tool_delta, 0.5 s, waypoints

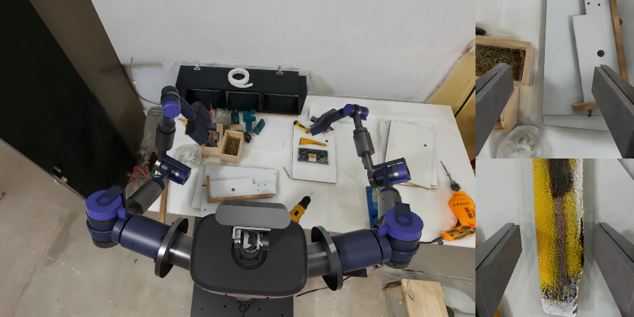R 412 1269 910, -35 89 28, 62 0 78, 43. L -100 987 654, 45 89 -3, -6 0 -100, 50. Camera 1314, 0 87 49, 100 0 0

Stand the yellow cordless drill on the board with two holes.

R515482459500500500537 L502502504499500501501
